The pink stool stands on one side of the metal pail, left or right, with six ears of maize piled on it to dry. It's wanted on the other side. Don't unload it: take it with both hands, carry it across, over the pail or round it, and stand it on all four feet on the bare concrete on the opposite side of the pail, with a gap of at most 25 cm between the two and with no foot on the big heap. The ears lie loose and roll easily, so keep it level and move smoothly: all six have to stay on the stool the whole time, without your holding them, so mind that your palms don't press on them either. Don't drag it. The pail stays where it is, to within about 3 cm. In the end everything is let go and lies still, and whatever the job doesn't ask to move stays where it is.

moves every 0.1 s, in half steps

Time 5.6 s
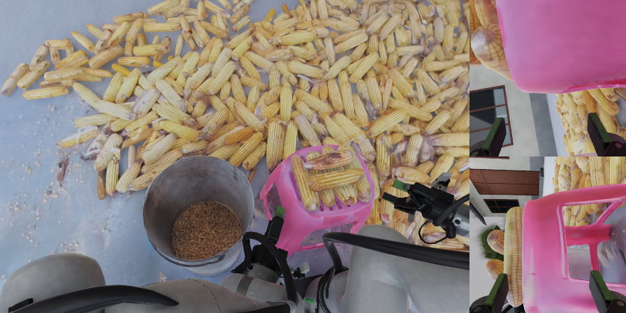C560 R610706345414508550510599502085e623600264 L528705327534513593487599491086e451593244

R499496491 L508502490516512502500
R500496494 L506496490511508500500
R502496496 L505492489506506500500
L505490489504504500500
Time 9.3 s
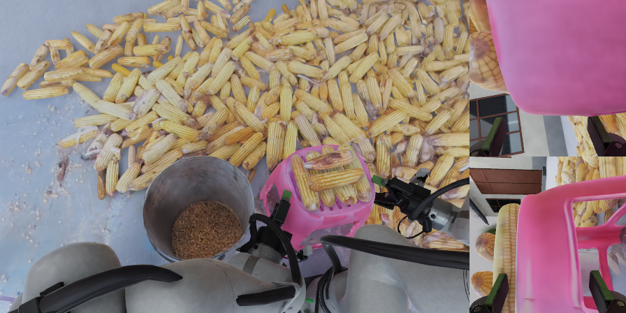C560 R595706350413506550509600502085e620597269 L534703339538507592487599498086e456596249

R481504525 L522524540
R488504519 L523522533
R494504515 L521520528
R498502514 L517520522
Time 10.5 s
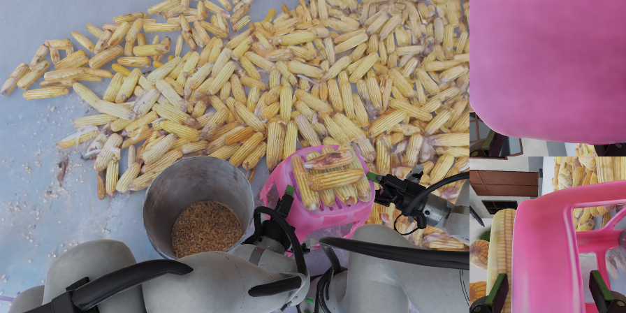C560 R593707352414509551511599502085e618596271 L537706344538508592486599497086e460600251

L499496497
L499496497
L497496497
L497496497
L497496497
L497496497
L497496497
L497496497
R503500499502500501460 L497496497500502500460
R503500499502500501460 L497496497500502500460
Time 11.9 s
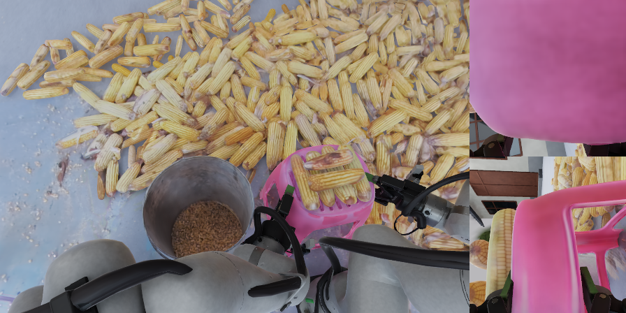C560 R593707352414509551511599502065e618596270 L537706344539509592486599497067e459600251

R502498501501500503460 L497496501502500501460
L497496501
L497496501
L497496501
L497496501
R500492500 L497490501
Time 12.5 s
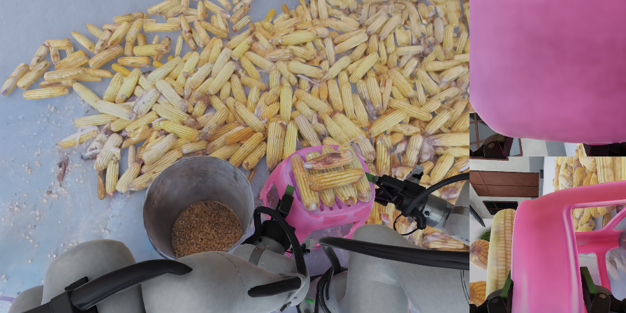C560 R593707352415508551511599502065e618596270 L537706344539509592486599497067e459600251

R500486500 L497484501
R500474500 L496472500
R500464500 L496460500
R502456501 L497454501
R502448501 L499448502
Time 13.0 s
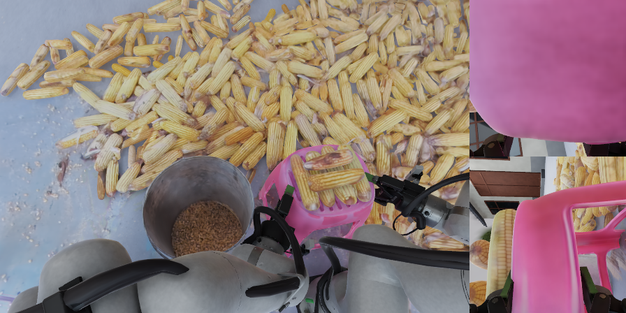C560 R593706352414507551510600503065e618596270 L537705343539509591486599496067e458599251

R504452502 L500452504
R506458502 L500458506
R504464502 L500466506
R506468502 L499470508
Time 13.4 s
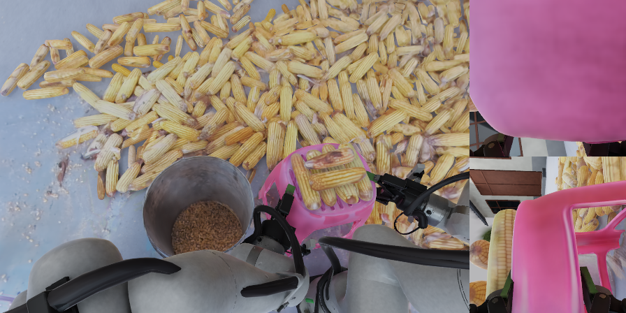C560 R593704352414506551509600503065e616594271 L537703343540509591485599496067e456597250

R506470502 L499472508
R506472502 L499476508
R506478502 L500482506
R504486500 L498490506
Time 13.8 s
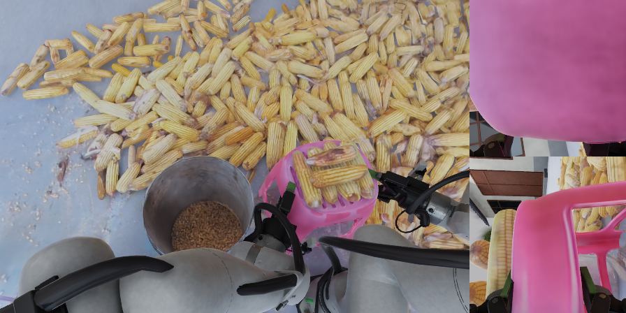C560 R593701353414506551509600503065e615593271 L537700344539508592485599497067e455596250

R503494497 L498498504
L498502504
R503504499 L497506501
R502504501 L499506502
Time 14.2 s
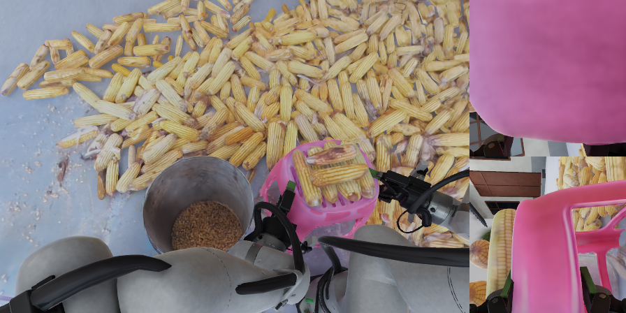C560 R593700352414507551510600502065e612591272 L537699344539508592486599497067e454595251

R504504502 L500506500
R504504502 L500506500
R504504502 L500506500
R504504502 L500506500
R504504502 L500506500
R504504502 L500506500
R504504502 L500506500
R503498503 L499500502
R503494503 L499494502
R502476510501498498490 L498478506500498500490
R500460515501496498490 L499460508500496500490
R499432528501494498490 L498434516500494500490
R497412538501492498490 L497412523500492500490
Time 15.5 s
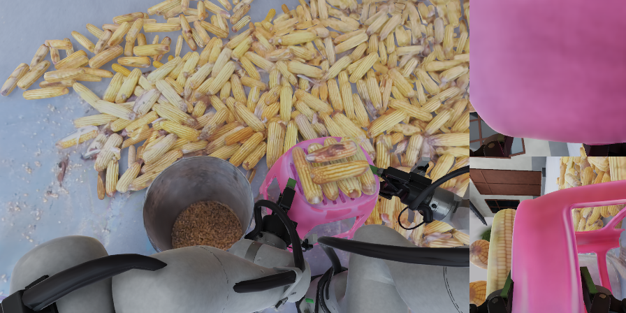C560 R593696354414507550510599503065e608589273 L537695345538507592486599498067e452594251

R494394552498490499490 L493394532497490501490
R490388561498488499490 L490386539497488501490
R483388571498486499490 L485384546496488500490
R481388577498486499490 L482386549497486501490
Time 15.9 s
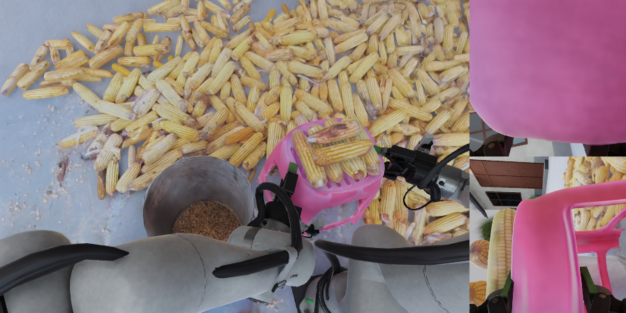C560 R591681363411507545510599504065e598585278 L536681351532507594487599498067e445589251

R480392578498486499490 L482390553497488501490
R480394578498488499490 L481392555497488501490
R481394583498488499490 L482392560497490501490
R480394585500490500490 L482390564497490501490
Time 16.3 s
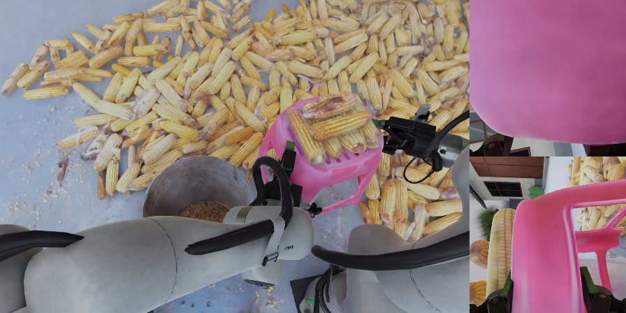C560 R586667375408508538510599504065e590582282 L532667359525507596487599496067e437586252

R476392588500490500490 L479388565497490501490
R475390591502488501490 L479386567499490502490
R470386594502488501490 L474382567499488502490
R467384595502486501490 L471380568499488502490
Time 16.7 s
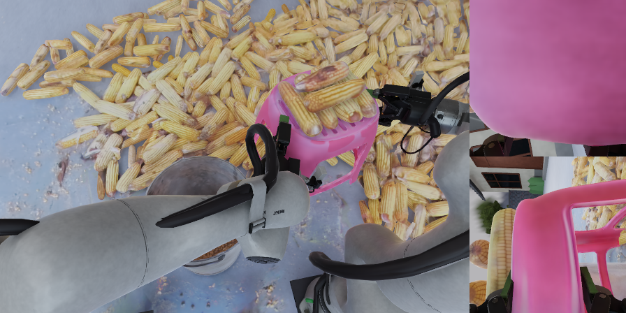C560 R579653389406509532511599503065e586582285 L526653369518507598488599495067e431584253

R462380597502486501490 L467376569499488502490
R455380598503486503490 L463374569499488502490
R446380599505484504490 L455374566498488504490
R440382596504482506490 L450374562498488504490
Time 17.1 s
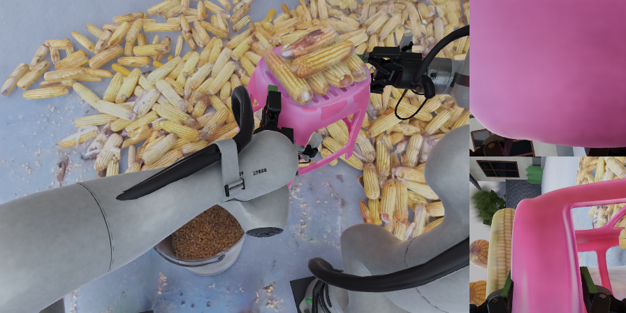C560 R568636402404512524513599503065e585582288 L517637379508508599490599493067e425582253

R432386591506482507490 L444376550500488504490
R426388584506480507490 L440378544500488504490
R415392573506478507490 L433382531500486504490
R408396565506476507490 L427386519500484504490
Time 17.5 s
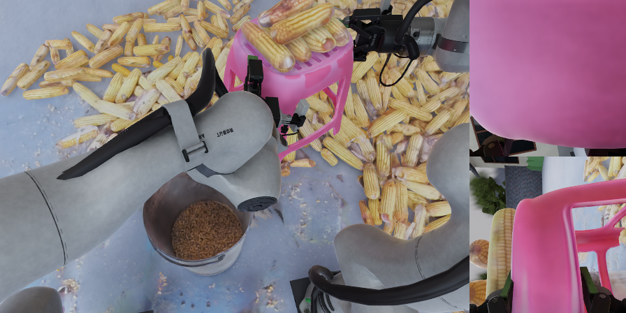C560 R553621414402512515513599504065e588584292 L504622386498508600491599492067e417580252

R397404550506474507490 L420396504500484504490
R390412541506474507490 L414402492500482504490
R382422524505472509490 L409414475500482504490
R375430513505470509490 L404422464501482503490
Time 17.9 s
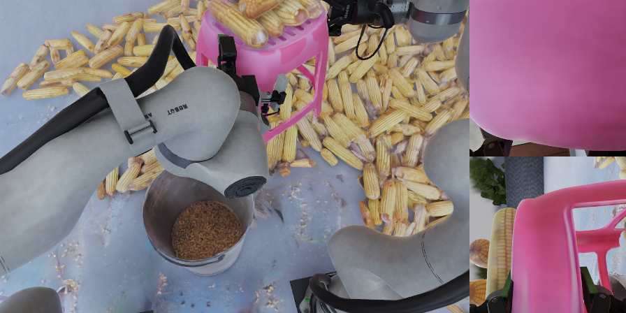C560 R533609419401512505512599505065e588586298 L487609386486508599491599490067e407579249

R370438500505470509490 L402430450501484503490
R368444490503470508490 L401436441501484503490
R364450482503472508490 L400442432501484503490
R363454475503472508490 L400446428501484503490
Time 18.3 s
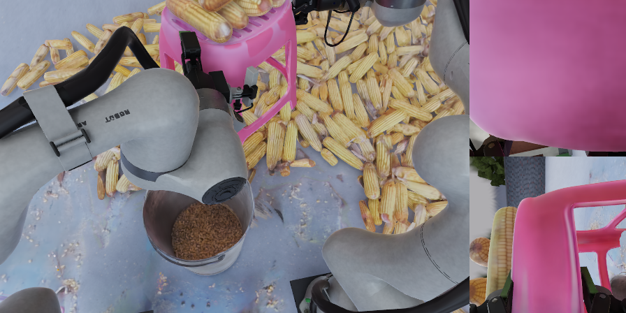C560 R510602416401512492511599507065e585587303 L469603378474509596493599489067e393579242

R363460471503472508490 L402450424502484505490
R364464467503472508490 L402454422502484505490
R363468464503472508490 L403458421502486505490
R364472463501472509490 L406462419500486504490
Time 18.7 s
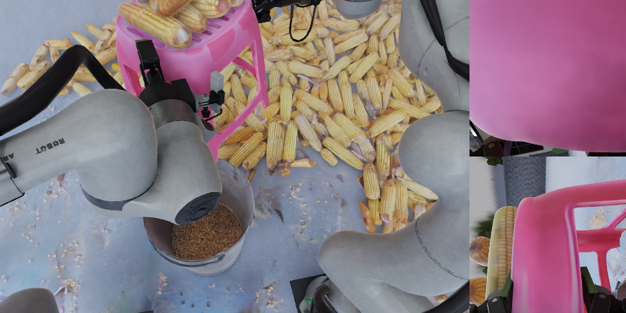C560 R486599410403512480510599509065e581588307 L450599367462508592495599489067e381582234

R364476458501472509490 L407466418500486504490
R364478456501472509490 L407468416500486504490
R365482454501472509490 L410472415502486505490
R363484454501472509490 L410476415502486505490
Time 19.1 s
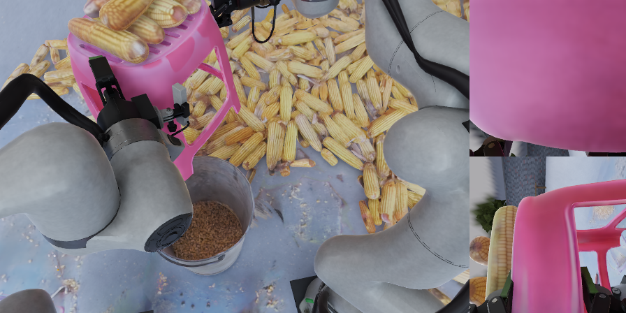C560 R464598400406513468510599510065e575591312 L433598354452508587496599488067e370588224

R364490452501474509490 L413480414500484504490
R365494450500474511490 L415482413500484506490
R366500448498472510490 L417488413500484506490
R366504448498472510490 L419492414500484506490
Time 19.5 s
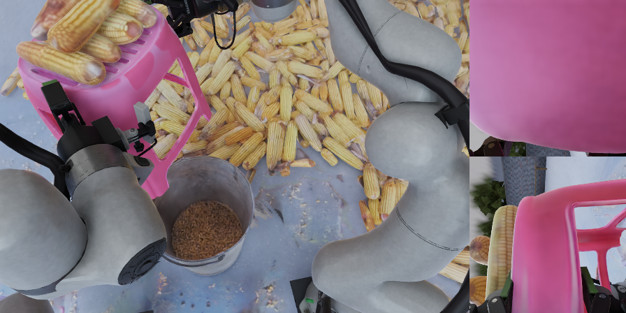C560 R442598390410513457508599512065e568595319 L417599340441508581497599488067e361596213

R365512446498472510490 L421498413498484504490
R363516445496472509490 L422502411498484504490
R366524442496472509490 L427510411498482504490
R365530439497470507490 L431516411498482506490
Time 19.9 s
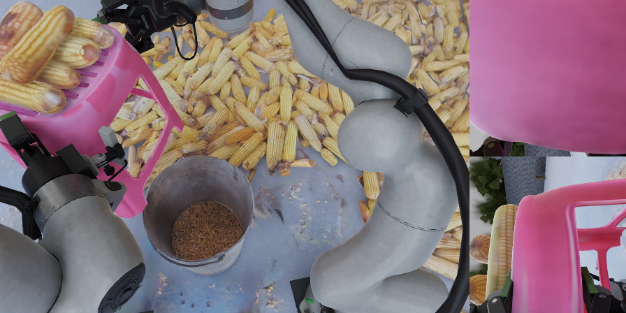C560 R422602378417513446506599514065e557601325 L403603325431508572499599488067e356606203

R370542437495470507490 L438526409498480506490
R371550435494470508490 L445534410498480506490
R381566433492470508490 L456546408496480505490
R388576431492468508490 L466558410496480505490
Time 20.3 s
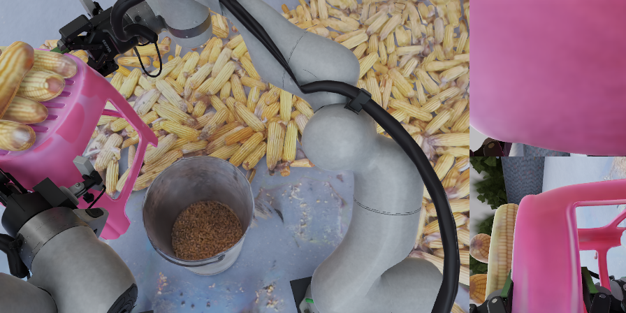C560 R403611365425513435504599515065e544611330 L391612310421508561501599488067e353616195

R401592431493468506490 L482572412496480505490
R411602433493468506490 L493584417498480504490
R429612438493470506490 L509594426498482504490
R441616443492472508490 L520598432498482506490e534458501
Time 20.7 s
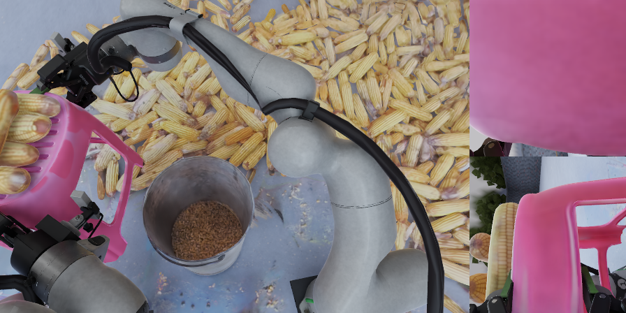C560 R391626352437513424503599515065e530623332 L387628296414508550503599489067e354620190

R456620449492476508490 L531600441496484505490e550428515
R468620452492478508490 L542600446496486505490
R481622457494480508490 L552602454497488507490
R489624463497482507490 L551608461498490510490
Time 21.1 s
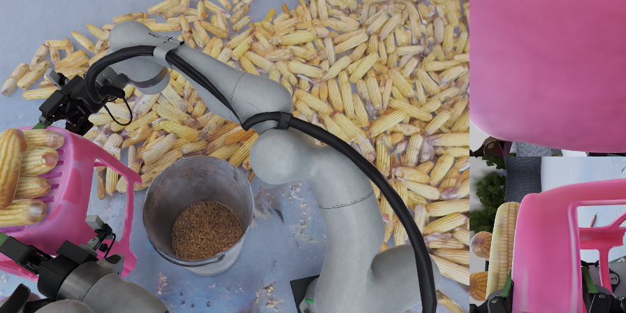C560 R387643343446511417501599513065e523632332 L389644286410511541507599488067e360612190

R495624470497486507490 L548608468497492512490
R498622473498490506490 L546606474497492512490
R501614481498494506490 L541598480497496512490
R504606486 L537588485498498510490
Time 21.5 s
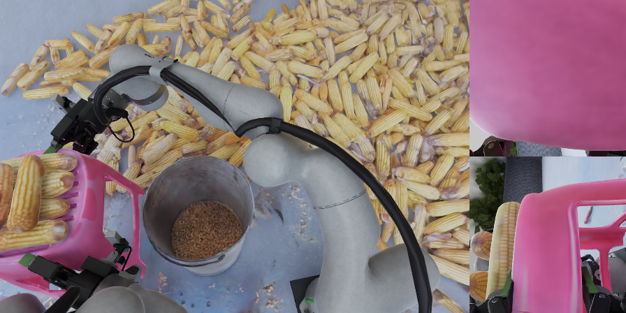C560 R387658338451510413498599513065e521638333 L393659282407510536506599489067e374599195

R504590491 L533572488496502509490
R503578493 L530560491497502507490e586434558
R502562494 L527542492496504505490e565450551
R502550496 L526532496496504505490
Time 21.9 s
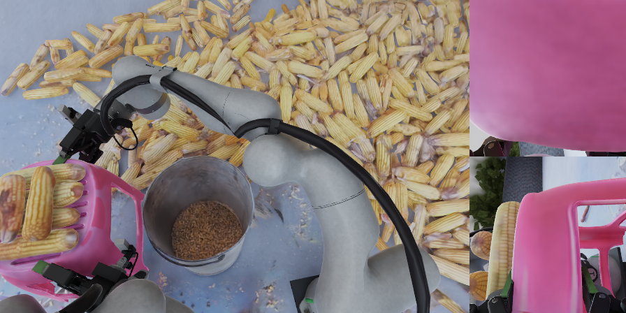C560 R388666336452510413496599513065e521640334 L394668280406507535504599489067e384591201

R500540500 L525520497497504503490
R500534500 L527512498497506501490
R497530501495502496490 L527508498496506500490
R497528501495504496490 L527506498496506498490
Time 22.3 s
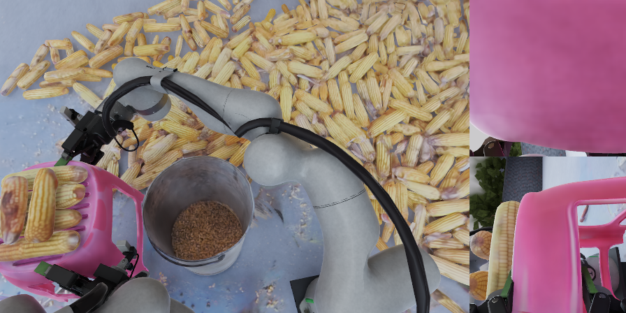C560 R388667336452510413495599513065e522640334 L394669280406506535502599489067e386589203

R497528501495504496490 L527506498496506498490
R497528501495504496490 L527506498496506498490
R497526501495504496490 L526504500496506500490
R495518502 L525500502
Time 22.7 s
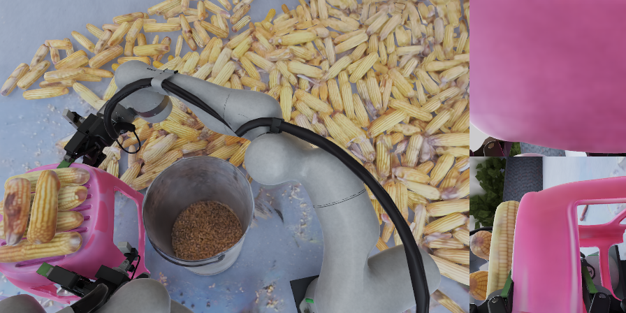C560 R389670336453509412497599512065e522640335 L395670279407507535503599488067e386589203

R492510503 L523494503
R490504504 L520490504
R487500505 L516490502
R487500505 L514490504
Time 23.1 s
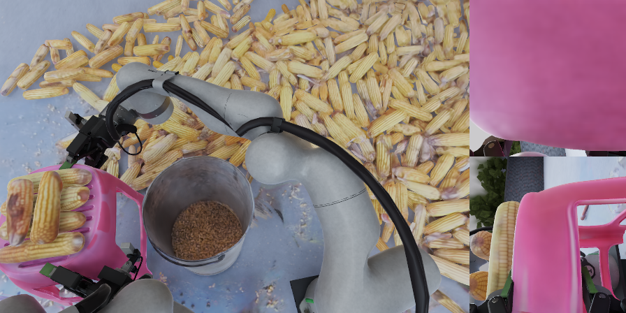C560 R390671335453508412497599511065e523641335 L396671279407508536503599487067e387588204

R487500505 L512488503
R487500505 L512488503
R487500505 L512488503
R487500505 L509490504
R487500505 L507490503
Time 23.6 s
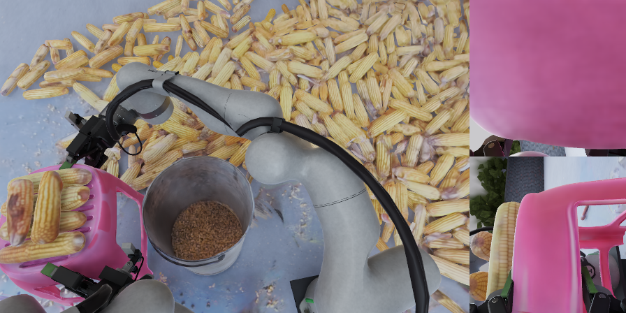C560 R390671335453508412497599511065e523641335 L397671280407508536503599487067e388588204

R487500505 L507490503
R487500505 L507490503
R487500505 L507490503
R487500505 L506490502
R487500505 L506490502
R487500505 L506490502
R487500505 L506490502
R487500505 L506490502
R487500505 L506490502
R487500505 L506490502
R487510505 L506500502
R489520506502504501490 L506510502
R491538505501504503490 L506528502
R493552506500506504490 L506542500500502504490
R498570506500508504490 L506560500500502506490e593460567
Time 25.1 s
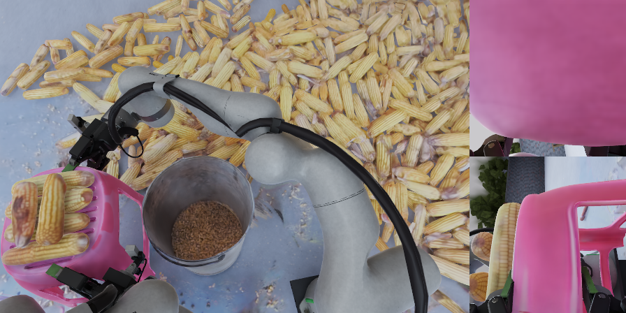C560 R390675335452507413496599510065e523642336 L398675280408508538503599487067e393586207

R502580505500508506490 L503570499499504508490
R507586505500510506490 L501576498498506510490
R507588503500512506490 L502578496498508510490
R509582504502512505490 L501572498500508511490
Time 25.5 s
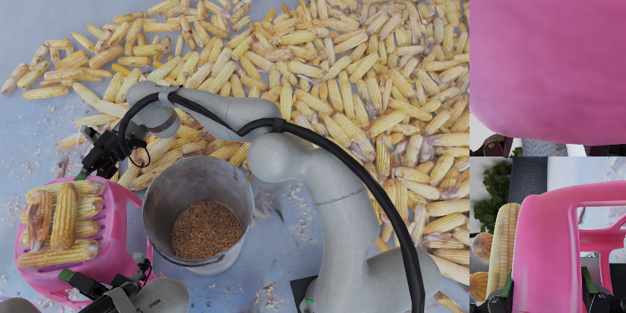C560 R391688335449505414494599509065e525645338 L398687279409506541501599485067e408581219

R511574505502512505490 L501568498501508509490
R511564505503512503490 L503558499501508507490
R509560504504512502490 L502554496502506505490
R506550502504510502490 L500546496502506505490
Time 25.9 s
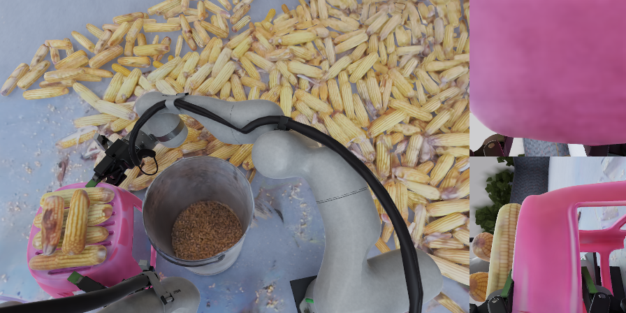C560 R394698335445504417493599509065e528647340 L398697279411505545498599485067e422580237

R501544503504508500490 L499538497502504505490
R497536503504506500490 L497532497
R492530503 L494526498
R490524504 L494518500
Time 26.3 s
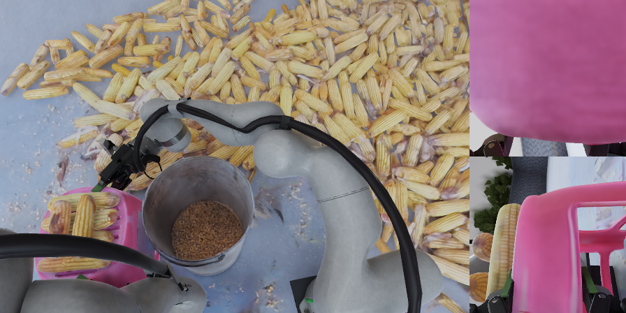C560 R396704335443504418494599509065e529648341 L399703279412506547499599485067e430583250

R487520505 L491514501500498506490
R487516505 L491510501500498506490
R487520505 L487512499
R485522505 L486514498
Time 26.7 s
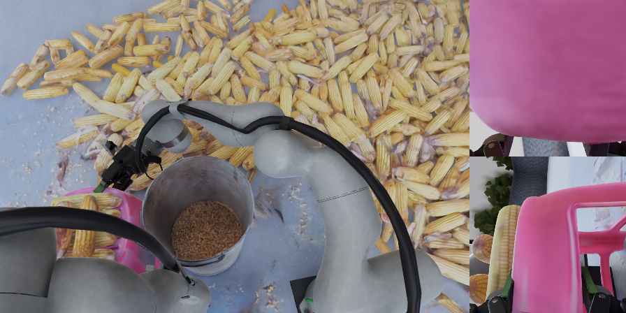C560 R396705335443504418493599509065e529648341 L400704279412504547497599486067e434585257

R485524505 L482516497
R484522502 L480516496
R484522502 L478514495
R483520499 L476514494
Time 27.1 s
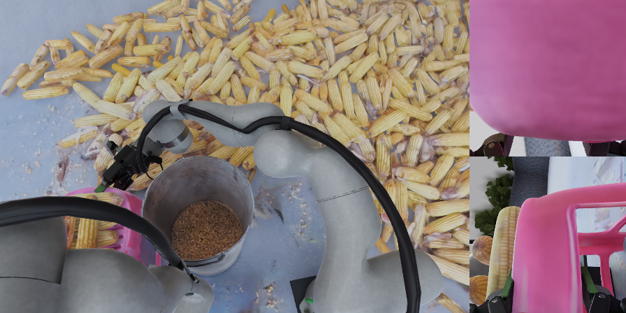C560 R396705336443503418493599509065e529649341 L401705280412503547496599486067e435587260

R483520499 L474512494
R483520499 L474512494
R483520499 L474512494
R483520499 L474512494
R483520499 L474512494
R483520499 L473512493
R483520499 L473512493
R483520499 L473512493
R483520499 L473512493
R483518499 L473512493
R487512499 L481508494
R492504499 L488504497
R494504500503500499521 L488504497500496500520
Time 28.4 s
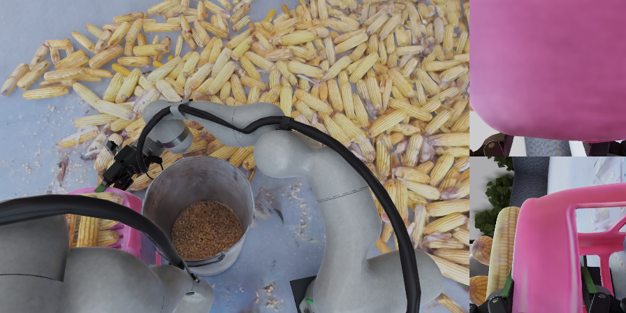C560 R396705336443503418493599509065e530649341 L401705280412503547496599486067e436587260

R494504500503500499521 L488504497500496500520
R494504500503500499521 L488504497500496500520
R498504490501498498515 L490504498503496499513
R505510478501494498507 L491502501
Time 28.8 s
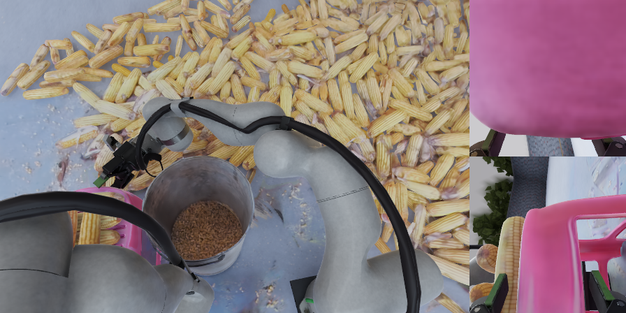C560 R394704339440504420492599511085e529649341 L400705279411503546495599484086e436587261

R505512472499492497500 L493500501
R507512477499494497500 L497500503
R509512484499494497500
R512510492
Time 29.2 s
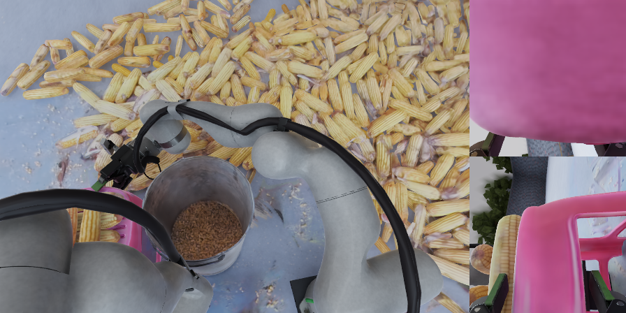C560 R394705336441504419493599511085e528649340 L400705279411503545495599485086e436588262

R512506496
R512502498
R507500499
R509498504 L504500500
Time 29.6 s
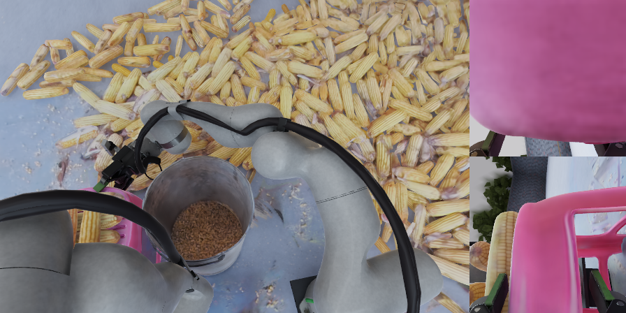C560 R395706336442504418493599510085e528649341 L400705279411503545496599486086e436588262

R511498509 L508500497
R516498520 L516498492
R520498526 L525496487
R523496533 L532494481
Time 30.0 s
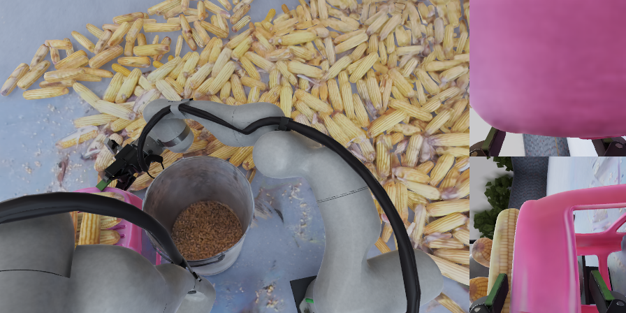C560 R397706338442504418493599510085e529649341 L402706279411504546497599486086e437588261

R523494538 L537492474
R525492543 L542490472
R525492545 L545488469
R526490546 L549484466498500506500
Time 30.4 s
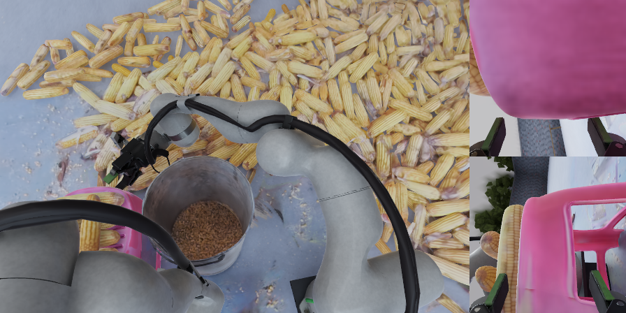C560 R401705343442503418493599509085e532649342 L408705277411505546499599487086e438588260

R526486548 L550480464497500507500
R525484545 L547478465497500507500
R523484542 L544478467497498507500
R518488536 L536480472495498507500
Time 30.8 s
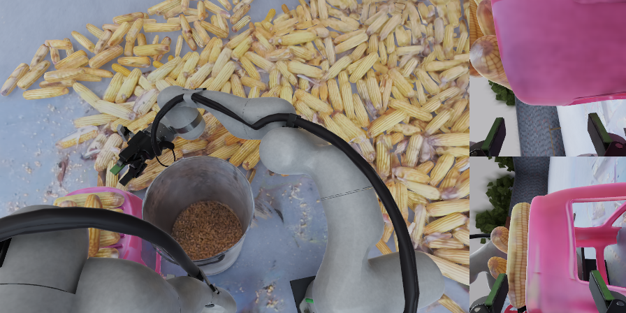C560 R405703349442503418493599509085e534649343 L415704273412505547499599488086e440588259

R514490530 L528482475495498507500
R507494520 L517484481494498508500
R504496512 L509486484494498508500
R501498509 L504488486494498508500
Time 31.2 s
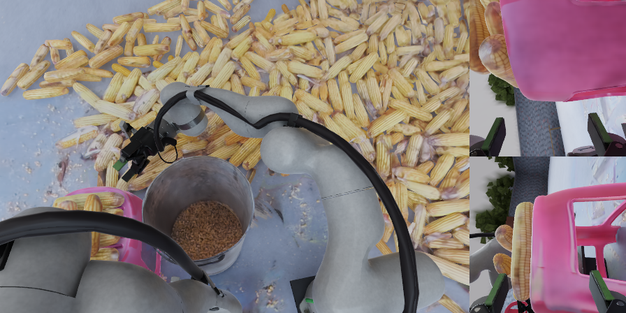C560 R407702351442503418493599509085e534649344 L417703272412505547499599488086e440588258

R500498506 L504490486495498507500
R500500506 L503490488497498507500
R500500506 L503490488497498507500e506508516
R500498506 L502492490495498507500
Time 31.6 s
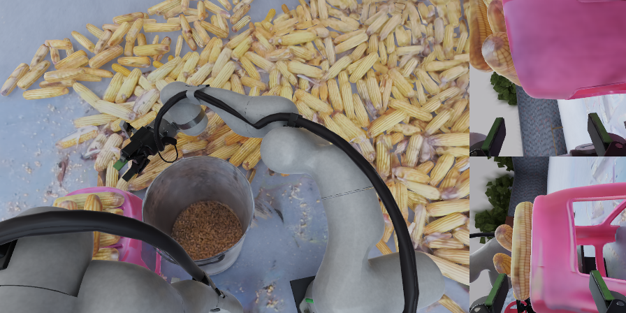C560 R407702352443504418493599510085e534649344 L417702271412504547498599487086e440589258

R498498504 L500496494496498505500
hold
hold
R496502498
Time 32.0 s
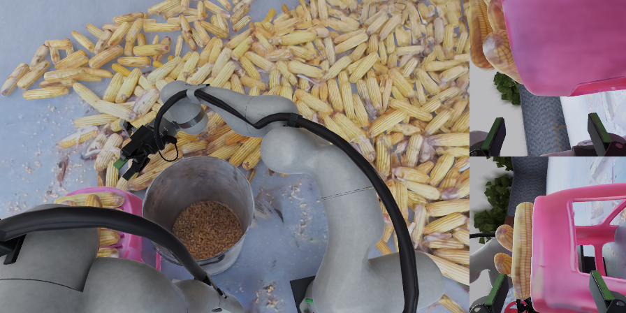C560 R407702352443504418493599510085e534649344 L418701270411503546496599485086e441589260

R496502498
hold
hold
hold
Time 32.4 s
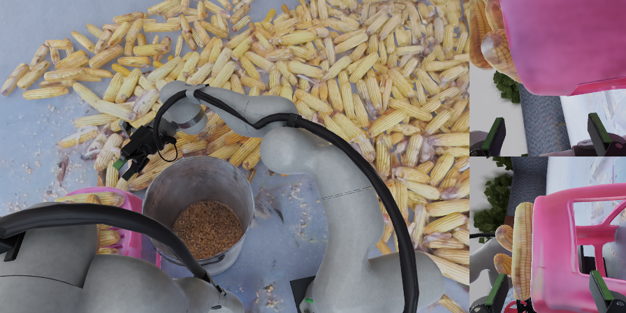C560 R407702352443504418493599510085e534649343 L417702270411503545496599485086e441589260

hold
hold
hold
hold
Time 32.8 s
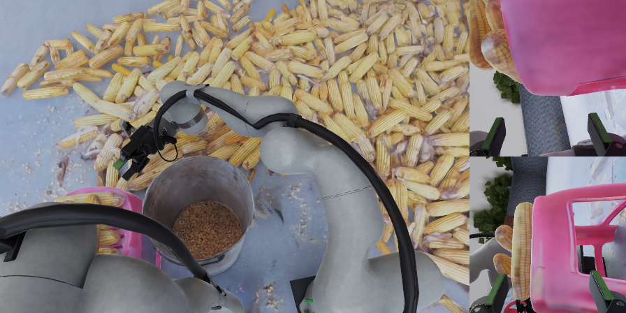C560 R407702352443504418493599510085e534649343 L417702270411503545496599485086e441589260

hold
hold
hold
hold
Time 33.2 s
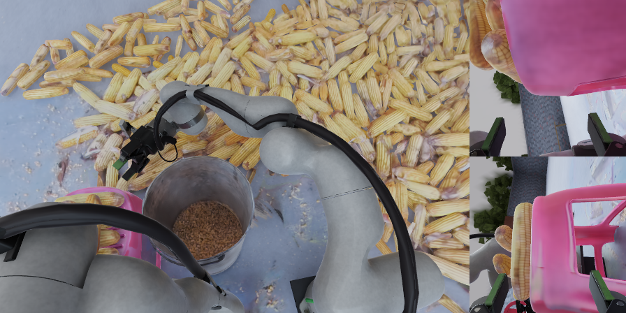C560 R407702352443504418493599510085e534650343 L417702270411503545496599485086e441589260

hold
hold
hold
hold
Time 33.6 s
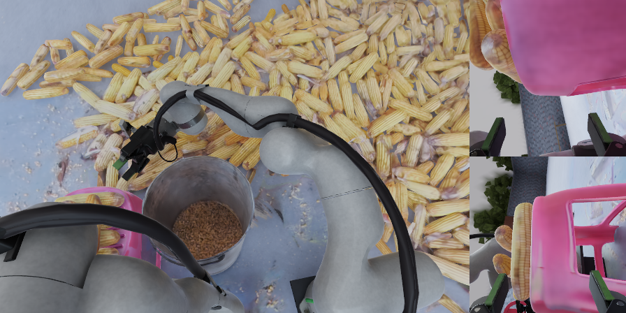C560 R407702352443504418493599510085e534650343 L417702270411503545496599485086e441589260

done
